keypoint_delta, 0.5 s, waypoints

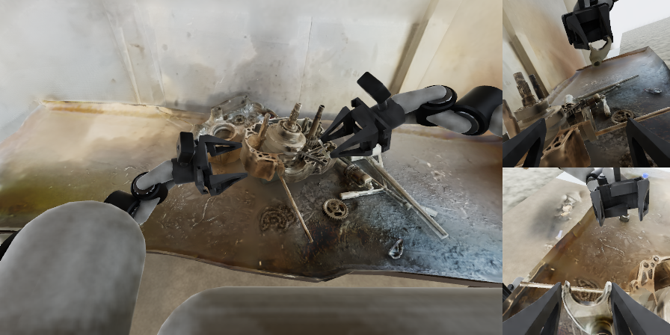R 153 314 366, -88 40 -27, -31 -6 95, 40. L -25 361 374, 98 -9 15, 18 34 -92, 67. Base. Camera 550, 0 72 70, 100 0 0

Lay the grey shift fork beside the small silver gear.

R464535504465422540493428465 L549506506495454485486443489 B500500500
